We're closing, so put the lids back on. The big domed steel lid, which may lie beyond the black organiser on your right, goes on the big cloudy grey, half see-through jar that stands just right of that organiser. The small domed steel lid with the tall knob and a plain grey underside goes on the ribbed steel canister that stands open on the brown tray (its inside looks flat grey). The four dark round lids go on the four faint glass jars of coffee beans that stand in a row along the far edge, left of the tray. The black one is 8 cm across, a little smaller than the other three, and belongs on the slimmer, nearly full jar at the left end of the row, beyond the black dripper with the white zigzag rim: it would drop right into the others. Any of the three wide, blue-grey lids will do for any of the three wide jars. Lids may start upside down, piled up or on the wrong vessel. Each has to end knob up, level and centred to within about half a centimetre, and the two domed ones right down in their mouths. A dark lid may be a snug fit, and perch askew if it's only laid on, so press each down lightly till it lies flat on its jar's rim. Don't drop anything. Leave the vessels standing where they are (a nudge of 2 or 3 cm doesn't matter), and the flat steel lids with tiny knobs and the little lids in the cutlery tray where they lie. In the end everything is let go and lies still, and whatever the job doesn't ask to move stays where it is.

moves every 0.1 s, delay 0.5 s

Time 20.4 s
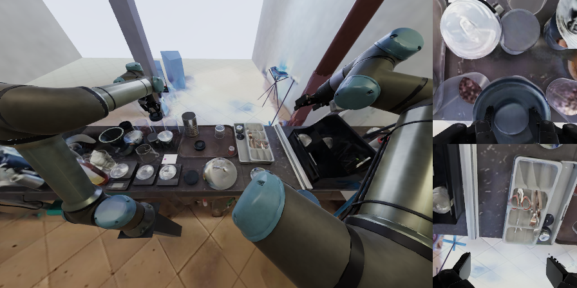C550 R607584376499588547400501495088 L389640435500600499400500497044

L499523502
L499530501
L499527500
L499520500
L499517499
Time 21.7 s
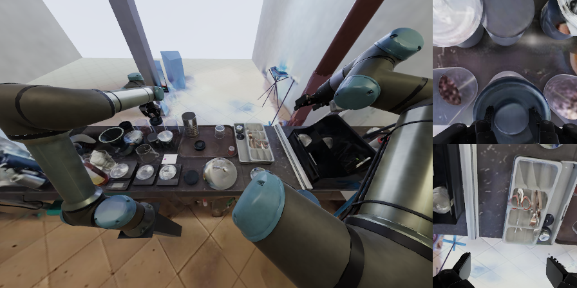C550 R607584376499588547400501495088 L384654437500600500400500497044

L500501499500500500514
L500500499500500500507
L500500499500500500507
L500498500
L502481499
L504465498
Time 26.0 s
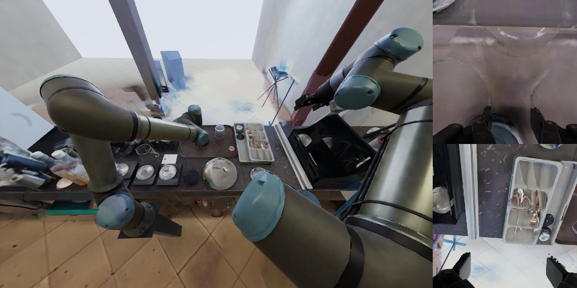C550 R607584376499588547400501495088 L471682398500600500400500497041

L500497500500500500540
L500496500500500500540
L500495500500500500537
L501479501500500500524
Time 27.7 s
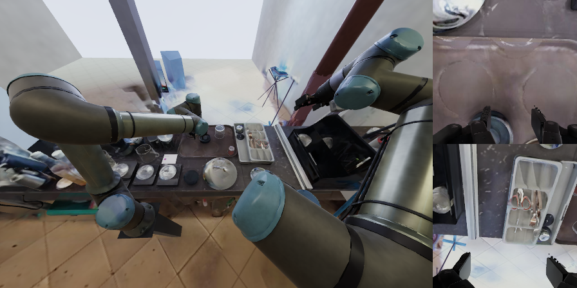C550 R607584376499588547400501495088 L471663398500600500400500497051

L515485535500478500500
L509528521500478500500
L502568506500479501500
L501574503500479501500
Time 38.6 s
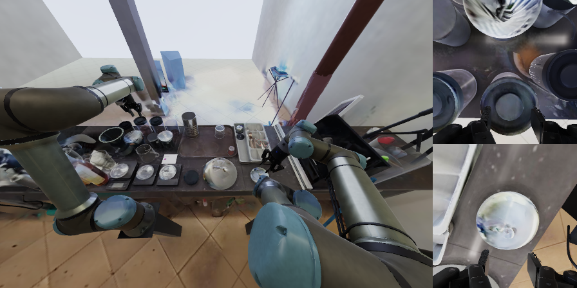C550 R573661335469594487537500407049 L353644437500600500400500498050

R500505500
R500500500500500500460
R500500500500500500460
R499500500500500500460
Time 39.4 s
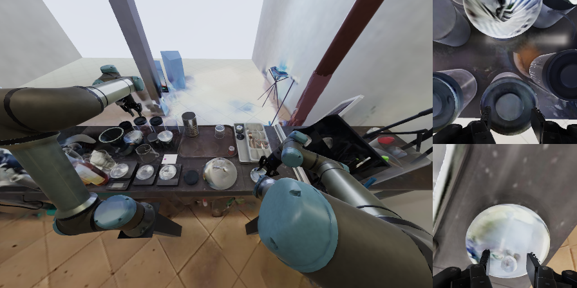C550 R573676335469594487537500407038 L353644437500600500400500498050

hold
hold
R498480503
R496462504500501500490
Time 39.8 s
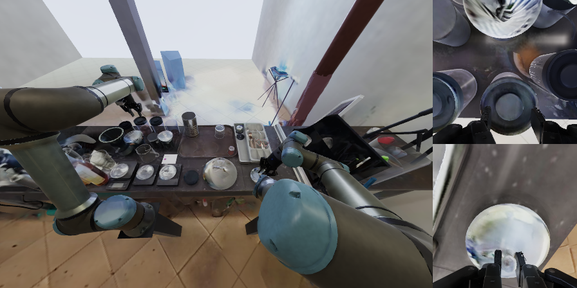C550 R573675335468594487537500407019 L353644437500600500400500498050

R482444516501505500490
R469443525501509500490
R454449537500511500490
R448457541500511500490
R444465544500510500490
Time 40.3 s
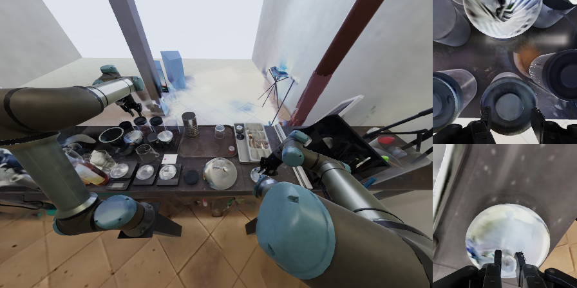C550 R573672335468594487537499407019 L353644437500600500400500498050

R443466545500510500490
R442470546500510501490
R441472546500511501490
R440476546500511500490
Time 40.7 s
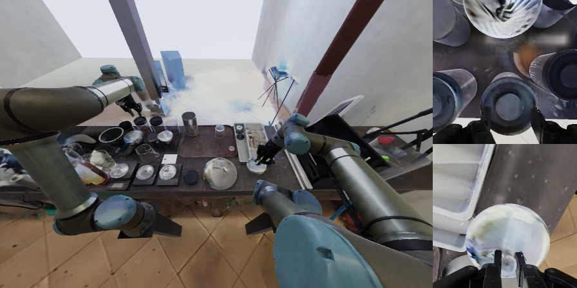C550 R561653344468594491527500404019 L353644437500600500400500498051

R440477547500510500490
R440480548500510500490
R440480548500510500490
R440481548500511500490
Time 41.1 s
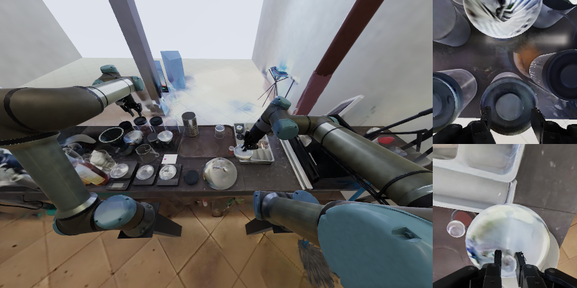C550 R541641361466594495514500401019 L353644437500600500400500498051

R440480548500511500490
R440480547500511500490
R439480547500510500490
R439481547500510500490
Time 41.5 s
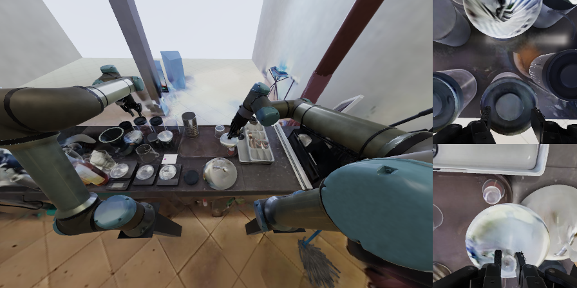C550 R519633378466594500501500400019 L353644437500600500400500498051

R439482548500510500490
R439485548500511500490
R439487548500510500490
R439490548500510500490
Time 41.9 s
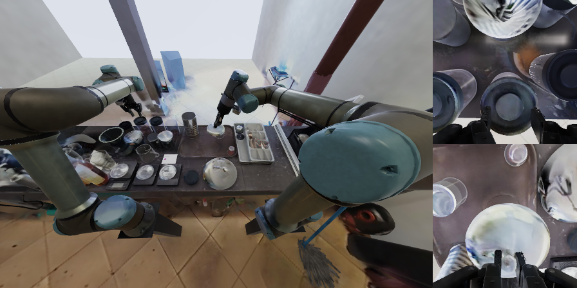C550 R498626395466594504487500401019 L353644437500600500400500498051

R439492548500510500490
R447495541500509500490
R456497534500508500490
R476498518500504500490
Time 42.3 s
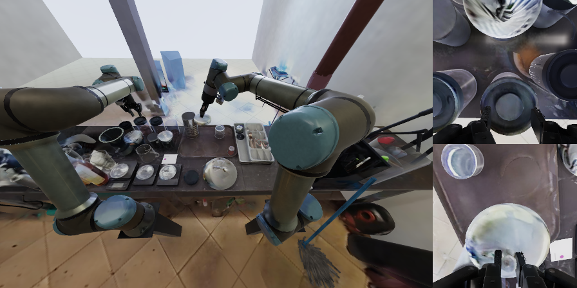C550 R476620413467594509474500403019 L353644437500600500400500498051

R490499507
hold
hold
R499498500
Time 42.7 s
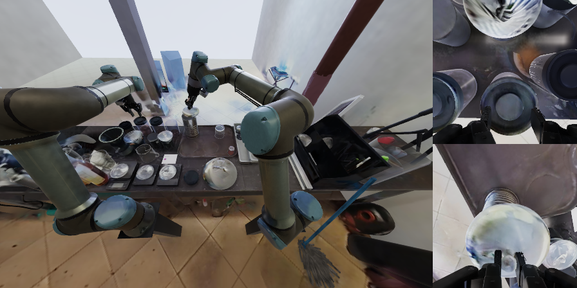C550 R455617429468594513463500407019 L353644437500600500400500498051

R499498500
R500498500
hold
hold
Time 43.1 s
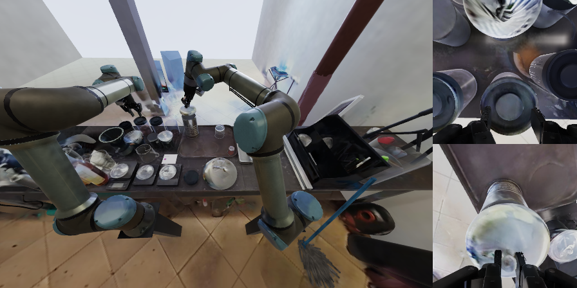C550 R451617432469594513460500408019 L353644437500600500400500498051

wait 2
R499509501
R498517503
R498523503
R499524502
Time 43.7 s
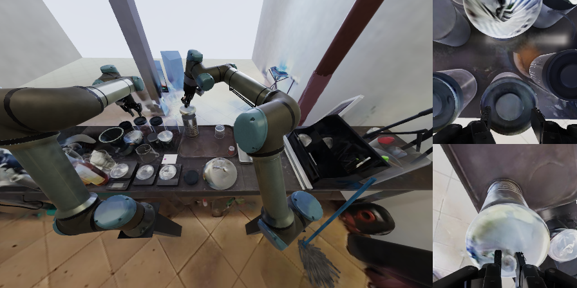C550 R451617432469594513460500408019 L353644437500600500400500498051

R499519500
R500516500
R500513500
R500513499
R500511500
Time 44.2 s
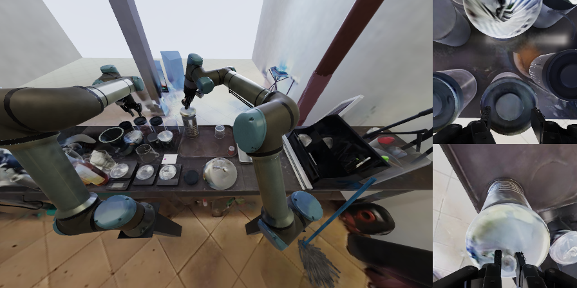C550 R451621433468594514460500408019 L353644437500600500400500498051

R500509500
R499506500
R500505500
R500504500
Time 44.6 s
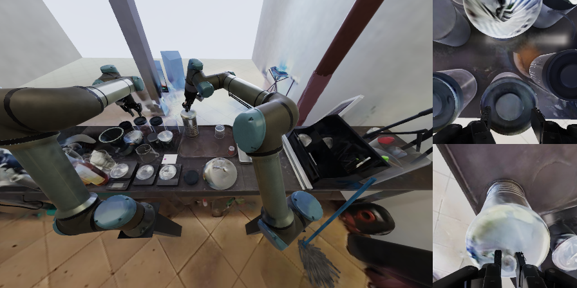C550 R451626433468594514460500408019 L353644437500600500400500498051

R500503500
R500503499
R500503499
R500503499
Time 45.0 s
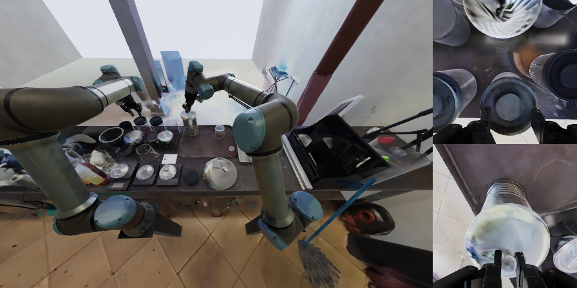C550 R451628433468594514460500408019 L353644437500600500400500498051

R500502499
R500502499
R500502499
R500502499
R500502499
R500502499
R500493499
R500483499
R500470500
R499464501
R499473501
R500486501
hold
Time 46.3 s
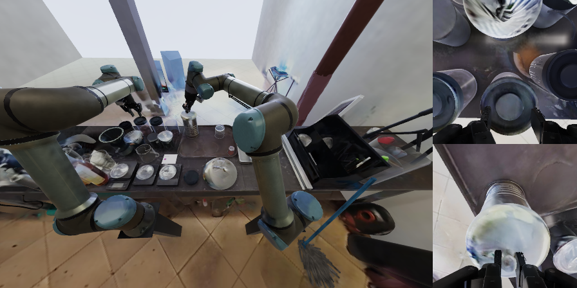C550 R451627433469594513460500408019 L353644437500600500400500498051

hold
hold
hold
hold
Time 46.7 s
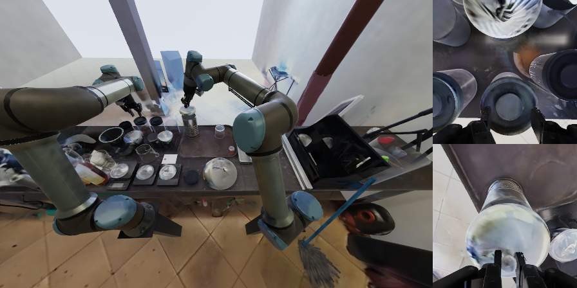C550 R451618433469594513460500408019 L353644437500600500400500498051

R499507500
R499515500
R499521500
R500520500
R500517500
R500516499
R500514500
R500514500
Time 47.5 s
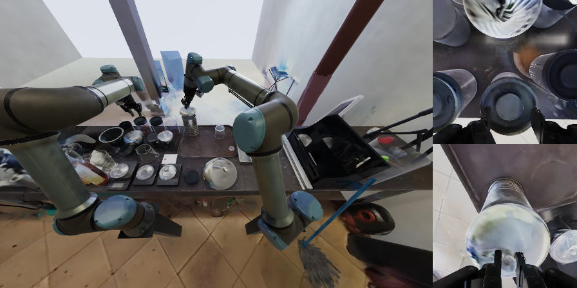C550 R451620433468594514460500408019 L353644437500600500400500498051

R499512500
R500510500
R500507500
R500505499
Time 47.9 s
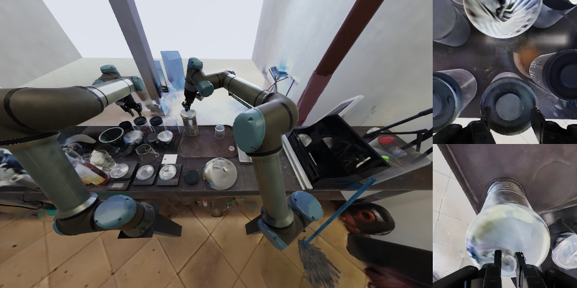C550 R451625433468594514460500408019 L353644437500600500400500498051

R500504499
R500504499
R500504499
R500504499
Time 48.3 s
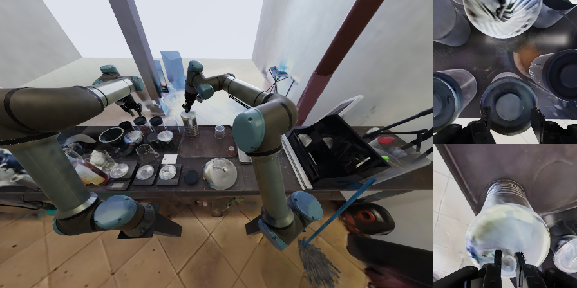C550 R451628433468594514460500408019 L353644437500600500400500498051

R500504499
R500504499
R500504499
R500503499
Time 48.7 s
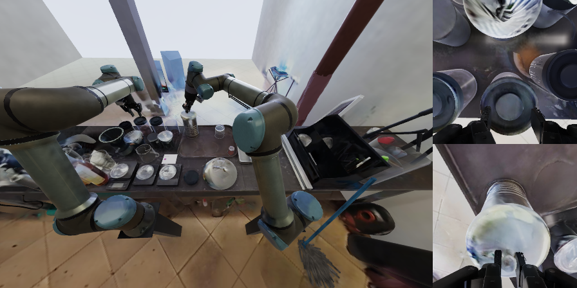C550 R450628433468594514460500408019 L353644437500600500400500498051

R500504499
R500504499
R500504499
R500494499
R500484499
R500471500
R500465500501500501490
R500474500
R500488500
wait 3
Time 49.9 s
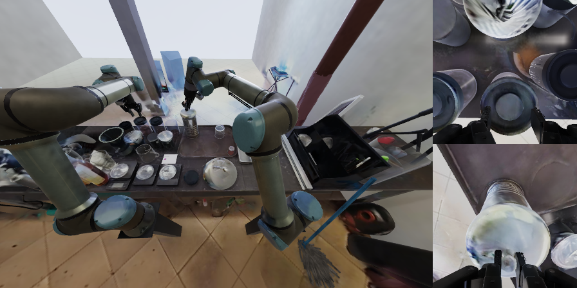C550 R451622433469594513460500408019 L353644437500600500400500498051

R500507500
R500515500
R500521500
R500519500
R500517500
R500516500
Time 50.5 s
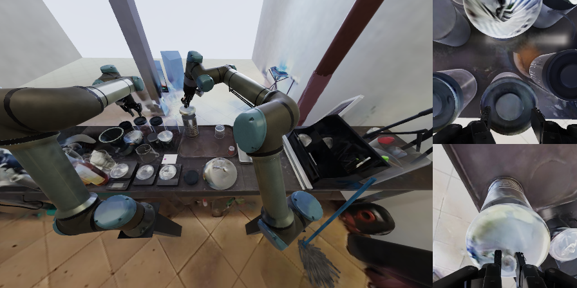C550 R450618433468594514460500408019 L353644437500600500400500498051

R500514500
R500513500
R501511500
R500509500
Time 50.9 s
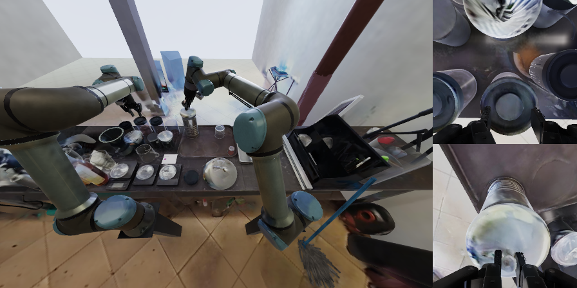C550 R450623433468594514460500408019 L353644437500600500400500498051

R500506500
R500504500
R500504499
R500504499
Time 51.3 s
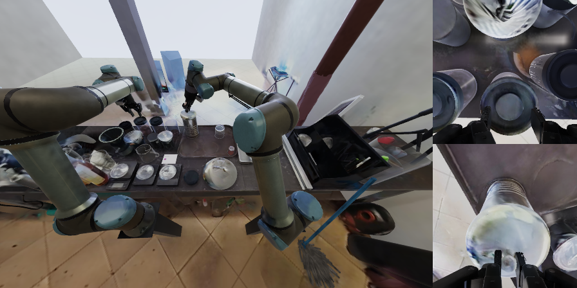C550 R450627433468594514460500408019 L353644437500600500400500498051

R501504499
R501504499
R501504499
R501504499
R501504499
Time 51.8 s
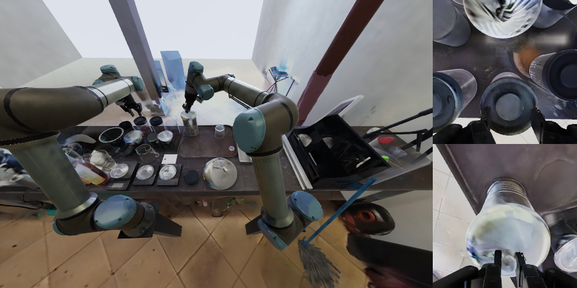C550 R450628433467593515460501408019 L353644437500600500400500498051

R501504499
R501504499
R501504499
R501504499
R501502499499500499530
R501500499499500499530
R501499499499500499530
R500497500500500500519
R500481500500500500507
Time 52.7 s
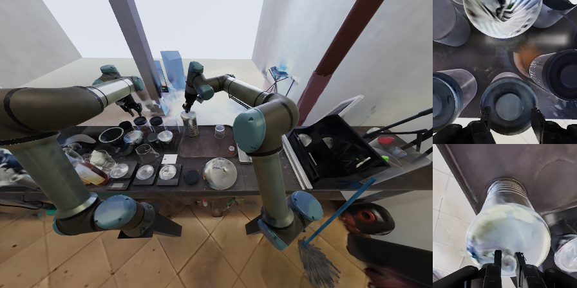C550 R450628434467593515460501408019 L353644437500600500400500498051

R499466500
R500461481500499499529
R501470461500497497528
R502489436499495495526
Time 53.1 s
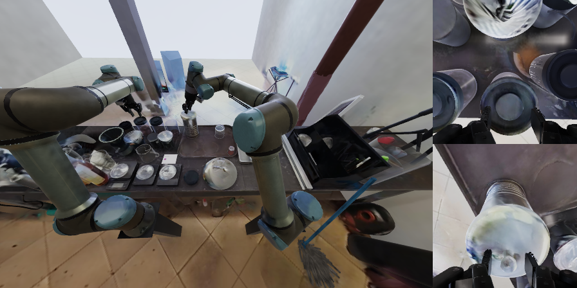C550 R451628433468594514460500408046 L353644437500600500400500498051

R502501428498494493513
R502520425498494493500
R502529430499494493500
R502539433499495494500
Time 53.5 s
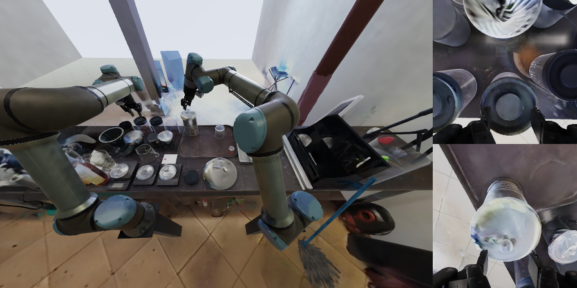C550 R451619430469594513461500408058 L353644437500600500400500498051

R502540434498495493500
R502541434498495493500
R502541434498494493500
R503541434499494494500
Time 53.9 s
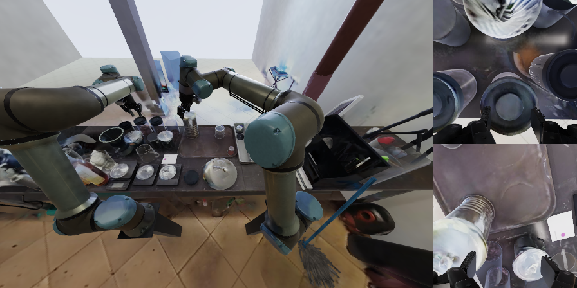C550 R452621405476597509468501405077 L353644437500600500400500498051

R502541434499494494500
R502541434499494493500
R502540435498494493500
R503541435498494493500
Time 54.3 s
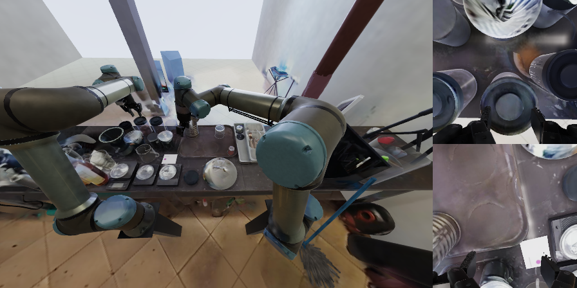C550 R452636382484598506474501403077 L353644437500600500400500498051

R503541435498495494500
R502534445499496495500
R502528457499496495500
R501515478500498497500
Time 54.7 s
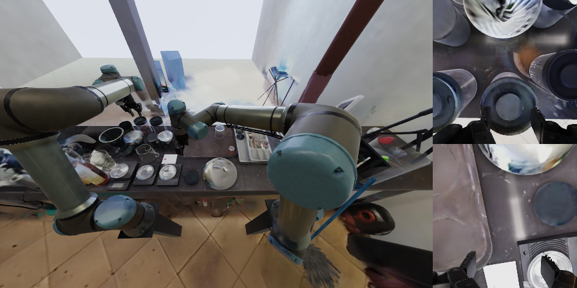C550 R453651358491600503481501402077 L353644437500600500400500498051

R500508490
hold
hold
hold
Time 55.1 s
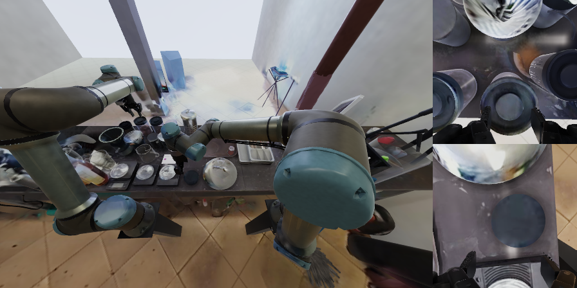C550 R454664337498600500487500401077 L353644437500600500400500498051

hold
R500516501500502500508
R500532502500505500508
R500543503499506500508
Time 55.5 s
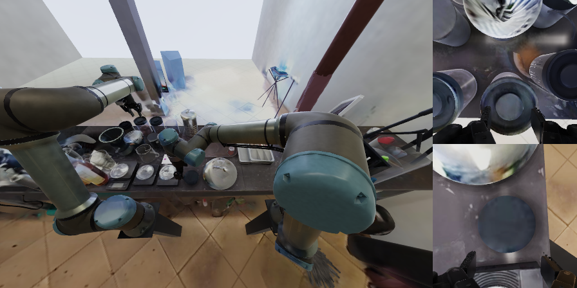C550 R454667333500600500489500401077 L353644437500600500400500498051

R500540503499505500500
R500530502
R500522501
R500516501
R501515501
R505510499
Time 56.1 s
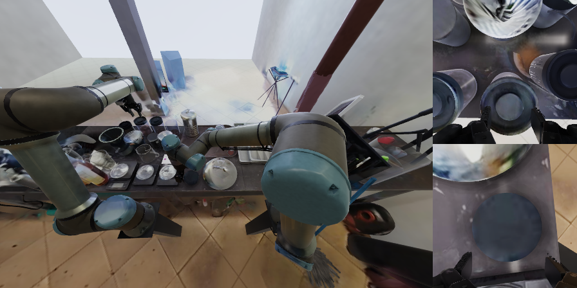C550 R454677333500600500484500401085 L353644437500600500400500498051

R510505499
R509501499
R504498501
R500498500501500500485
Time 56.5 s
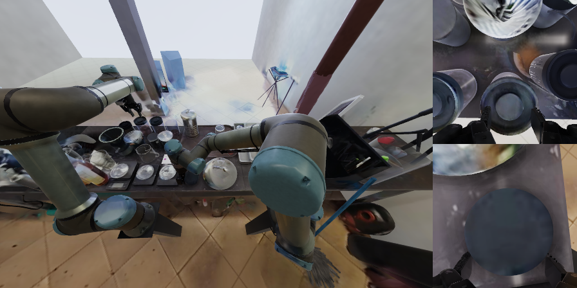C550 R454685333500600500482500402086 L353644437500600500400500498051

R500498501500500500485
R500499501500500500485
R500499500
hold
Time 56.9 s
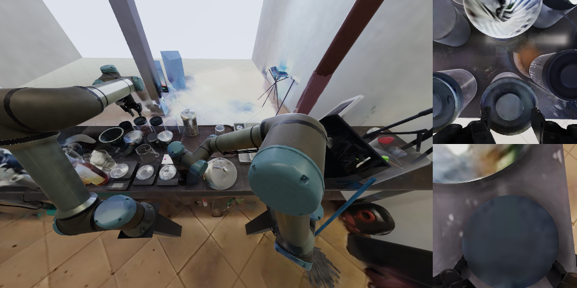C550 R456688333500600500482500402086 L353644437500600500400500498051

hold
hold
hold
R500480500 L500482500
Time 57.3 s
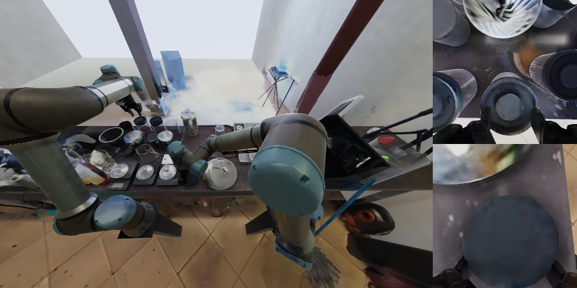C550 R456688333501600499482500402085 L353644437500600500400500498051

R500461500 L501464499
R499437503501501503490 L511443494498501496500
R499428505502502506490 L522436487496503492500
R498421512505505515490 L540440478493506485500
R497422518508507522490 L550449472492507482500
R497428526511509532490 L559460467490509479500
R496433530513511536490 L560464466489509479500
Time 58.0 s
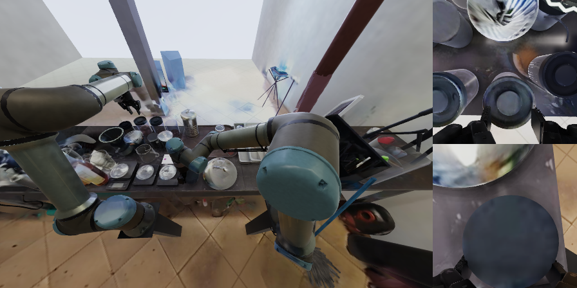C550 R456679333500600500482500402085 L353637437501600499400501498051

R497438533514512539490 L561467465489510479500
R496437533514512539490 L561467465488509479500
R497438533513512539490 L562467464489509479500
R497438532513512539490 L561466465488509478500
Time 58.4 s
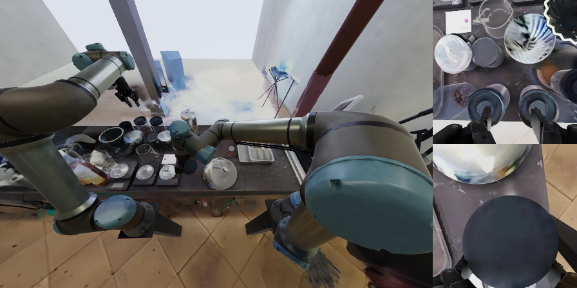C550 R455651338480598508476503403085 L367617428518598490402519504051

R497439533513512539490 L562468465489509478500
R497440533514511539490 L561466465489509478500
R498441533513511539490 L561468465489509479500
R499440532513512540490 L561466464488509479500
